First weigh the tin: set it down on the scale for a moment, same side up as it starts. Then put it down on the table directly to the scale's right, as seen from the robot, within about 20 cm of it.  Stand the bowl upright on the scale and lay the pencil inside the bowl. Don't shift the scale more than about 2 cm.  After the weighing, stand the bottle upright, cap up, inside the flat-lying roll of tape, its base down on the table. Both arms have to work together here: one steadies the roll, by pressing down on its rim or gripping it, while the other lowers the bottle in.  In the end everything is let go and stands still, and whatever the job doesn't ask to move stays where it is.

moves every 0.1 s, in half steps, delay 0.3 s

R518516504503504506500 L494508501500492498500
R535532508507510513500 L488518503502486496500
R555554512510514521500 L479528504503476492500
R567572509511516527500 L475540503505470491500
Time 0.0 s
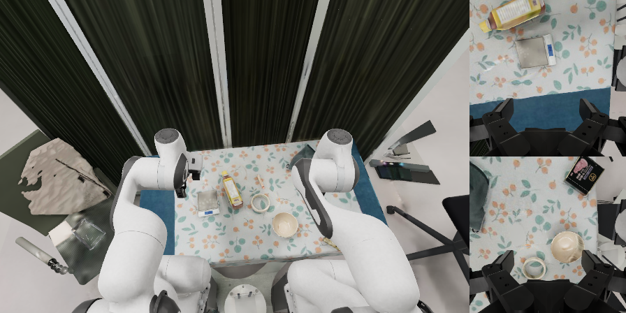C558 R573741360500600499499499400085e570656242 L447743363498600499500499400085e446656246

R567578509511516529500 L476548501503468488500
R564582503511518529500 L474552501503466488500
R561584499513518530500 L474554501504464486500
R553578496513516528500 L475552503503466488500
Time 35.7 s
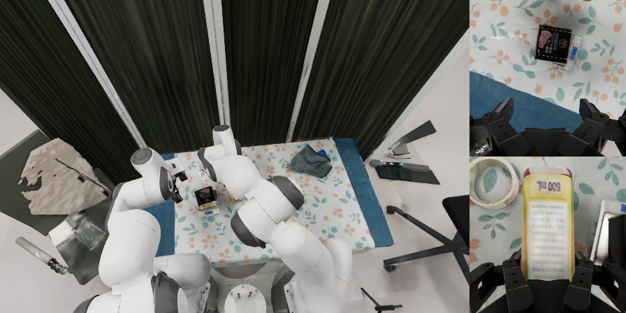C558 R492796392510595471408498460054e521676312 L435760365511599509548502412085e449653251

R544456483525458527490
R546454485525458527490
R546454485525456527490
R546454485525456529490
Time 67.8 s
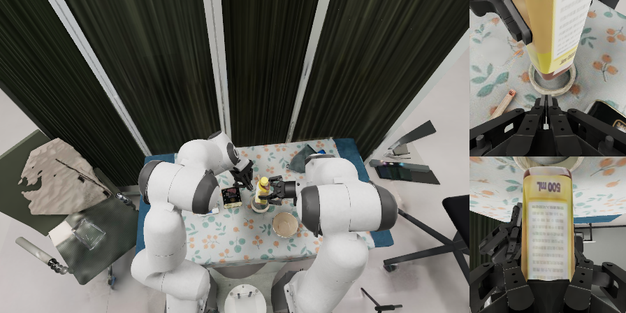C558 R524777373407534511488499401053e564654306 L515797386546581464435503424001e462663325

L491498495497506506499
L492498495497504506499
L496498498
hold
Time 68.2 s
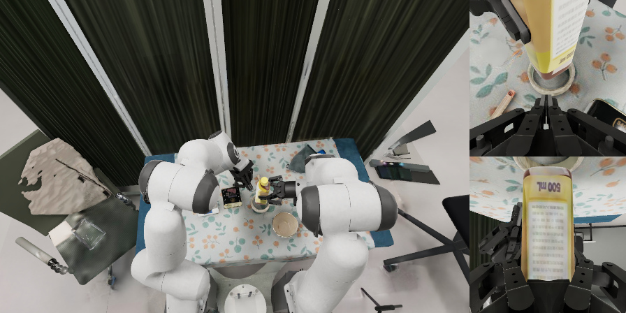C558 R524777373407534511488499401053e564654306 L514797385545582463434503425001e462663326

hold
hold
hold
hold
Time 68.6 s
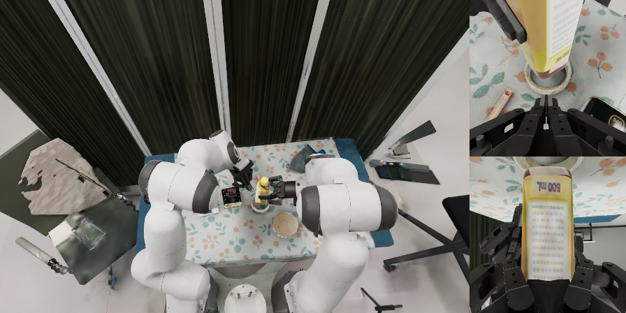C558 R524777373407534511488499401053e564654306 L514797385543582462432501427001e462663326

R498510498 L513516487
R498518498 L523528478
R498520498 L525530477
R496520500 L522538480
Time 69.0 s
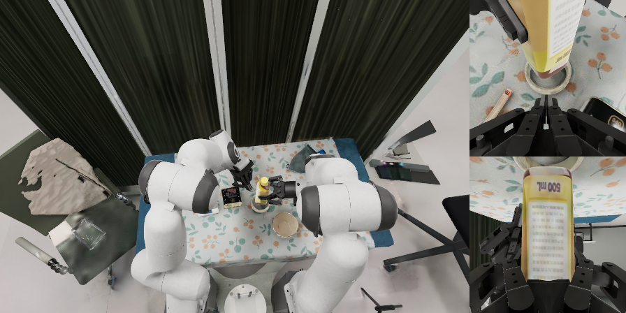C558 R524777373407534511488499401053e563654307 L514797385543582462433501426001e462663326

R496516504 L517540488
R495514506 L513540493504494498499
R495508508 L510530497504494498499
R497508506 L506526499504494496499
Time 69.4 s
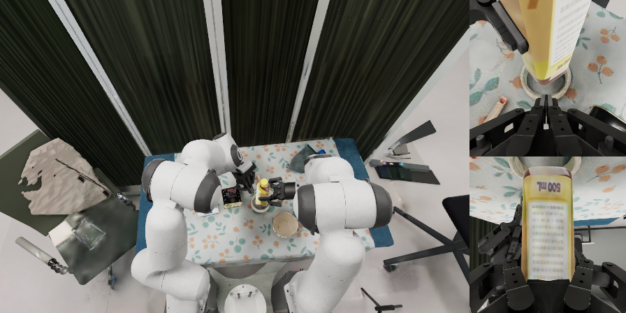C558 R524780372407535510489498401053e562655308 L516800382541581459431499428001e463664327

R497508506 L506524501504496496499
R497510506504502504490 L506522503506496497499
R497506506504502504490 L508524505506496497499
R495504506 L508524505507496495499
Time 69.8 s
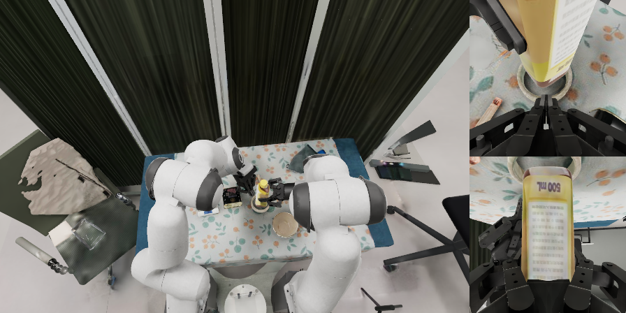C558 R524782372407536509489498401053e560656310 L517804381541581459432498427001e464666329

R495502508 L508522505507498495499
R495498508504502504490 L507520507507498495499
R495496506504502504490 L507516507507498495499
R497496506504504504490 L507512509509498495499
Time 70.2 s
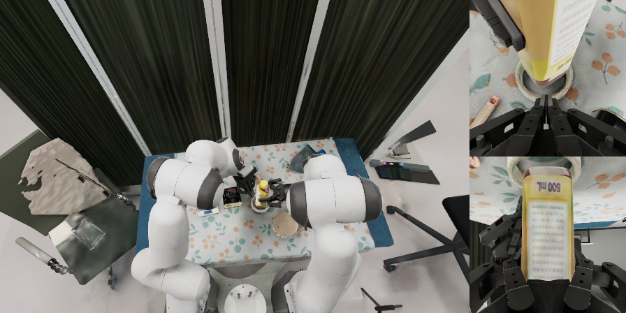C558 R524783372407536509489498401053e558657312 L517806380541581459432497426001e464667330

R498498504 L507510509509498495499
L507510509509498495499
L507510509509498495499
L507510509507498495499
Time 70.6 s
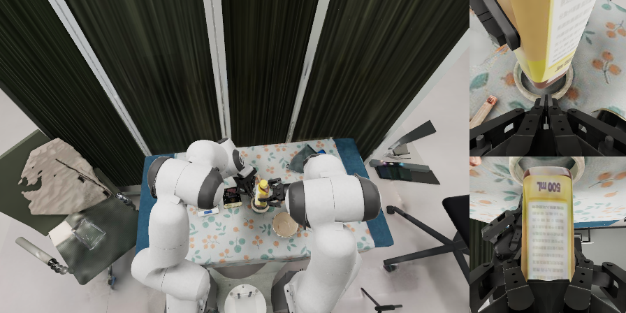C558 R524783373407534510489499401053e558657313 L517807380541581459432497426001e465668331

L506508505506498497499
L502508500
L500508498
L498506496
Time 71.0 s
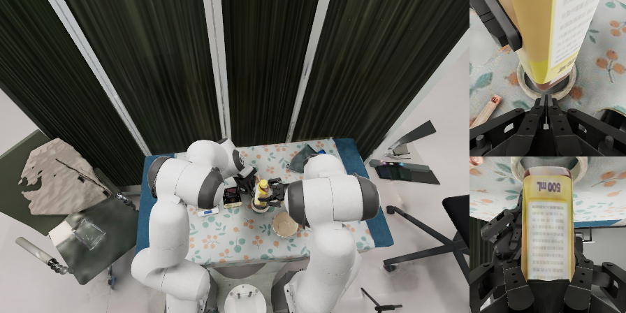C558 R524783373407534511488499401053e558657313 L518807381543581461433500426001e465668331

L498506496
L498506496
L498506496
L498506496
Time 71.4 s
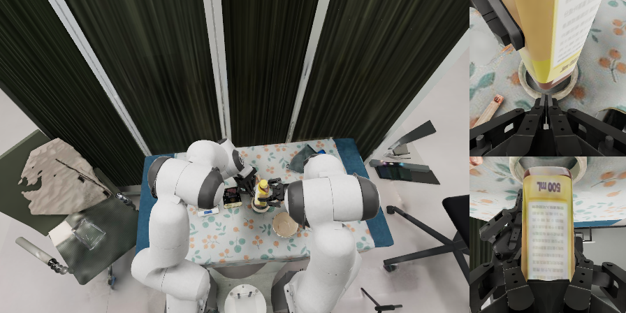C558 R524783373407534511488499401053e558657313 L518808382544581462433501426001e465668331

L498506496
L498506496
L498506496
R502506502 L498506496
R504514502 L498506496
R504520502 L498506496
R502528502 L498506496
R502526502 L498506496
R502528502 L498506496
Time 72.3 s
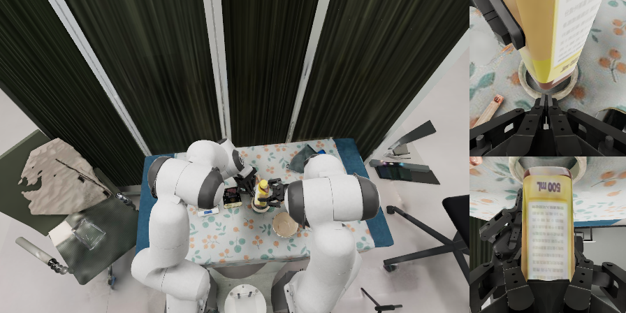C558 R524783373406533512488500401053e557658313 L518808382544581462433501426001e465668331

R502528504 L498506496
R501524506 L498506496
R501522506 L498506496
R501522508 L498506496
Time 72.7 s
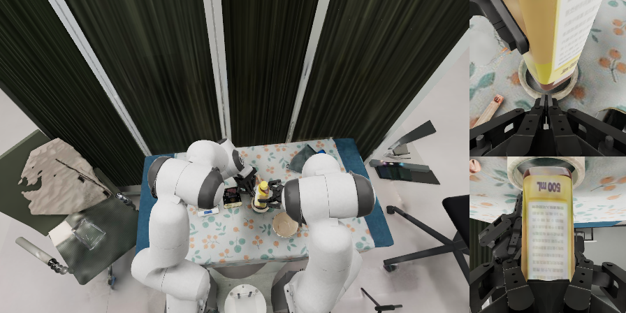C558 R524786372406533512487500401053e556659315 L518808382544581462433501426001e465668331

R499522506 L498506496
R499522508 L498506496
R499518506 L498506496
R501516506 L498506496
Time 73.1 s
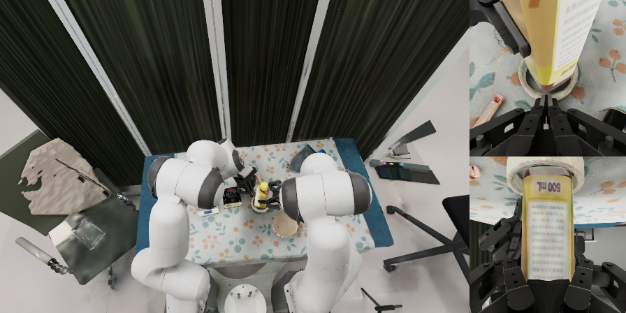C558 R524787372406533513486500401053e555660317 L518808382544581462433501426001e465668331

R501512506 L498506496
R501510506 L498506496
R501510508 L498506496
R499510508 L498506496
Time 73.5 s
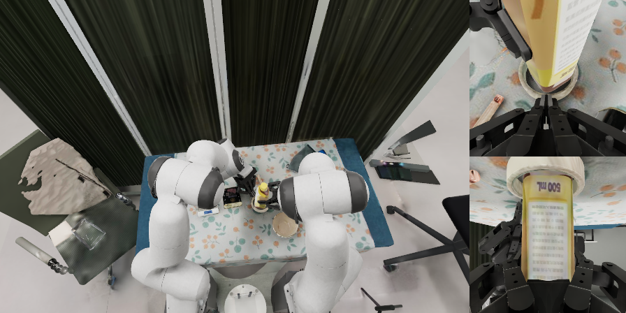C558 R524788372406533513487500401053e554661318 L518808382544581462433501426001e465668331

R499510506 L498506496
R500508504 L498506496
R500506502 L498506496
R502504500 L498506496
R502504500 L498506496
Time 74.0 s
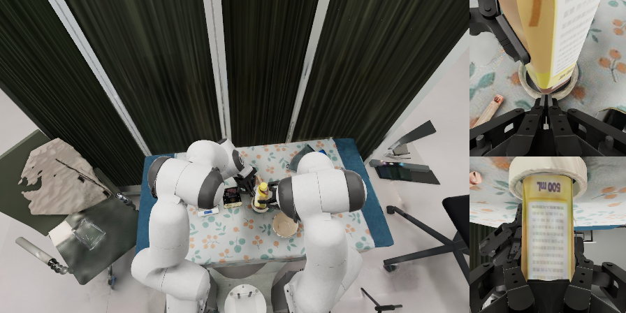C558 R524789373406533512488500401053e553662319 L518808382544581462433501426001e465668331

L498506496
L498506496
L498506496
L498506496
L498506496
L498506496
L498506496
L498506496
R502504500498500498531 L498506496
R502504500498500498531 L498506496
R502504500500500498531 L498506496
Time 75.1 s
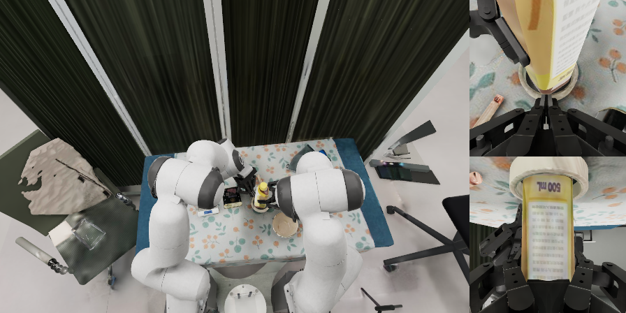C558 R524789373406533511488500401053e552662320 L518808382544581462433501426001e465668331

R502504496498500498523 L498506496
R501504494498500498514 L498506496
R501504494498500498505 L498506496
R501502494 L498506496
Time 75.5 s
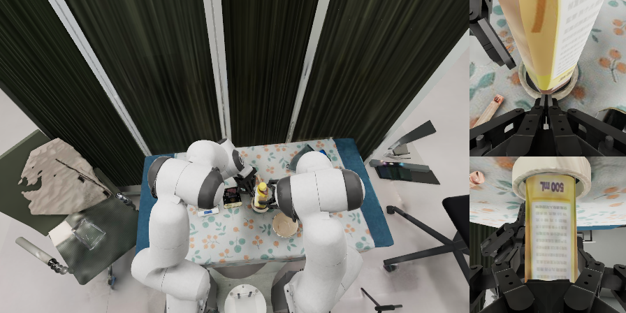C558 R524789374406533511488500401075e552662320 L518808382544581462433501426001e465668331

R501502494 L498506496
R499500494 L498506496
R499498494 L498506496
R499498494 L498506496
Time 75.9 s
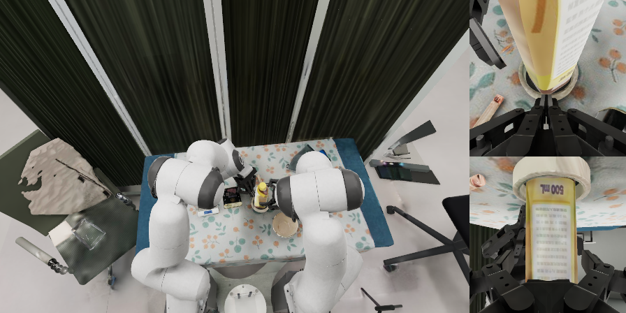C558 R524790374407534511488499401085e552663320 L518808382544581462433501426001e465668331

R499498494 L498506496
R498498496 L498506496
R525488495 L498506496
R549478491 L498506496
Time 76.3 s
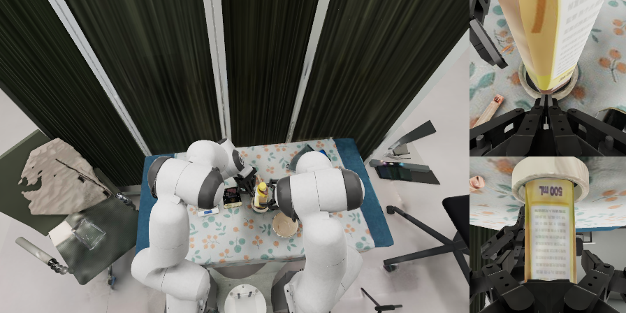C558 R525790374407534511488499401085e552663320 L518808382544581462433501426001e465668331

R577466492 L496490504
R593452496502504500500 L493472509
R595444496 L490458517
R577446496495504489500 L494438536504508504499
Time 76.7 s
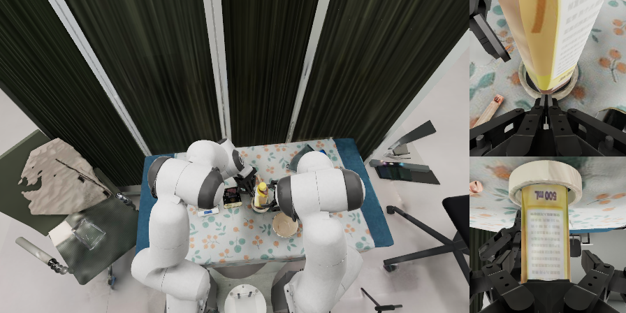C558 R527790372407536509490498401085e553662320 L518808382544581462433501426001e465668331

R557452494489504475500 L498422552507516509499
R539458496486502462500 L507430561513528513499
R525454497485502458500 L517444564514536518499
R517452494485504458460 L523462561516542522535
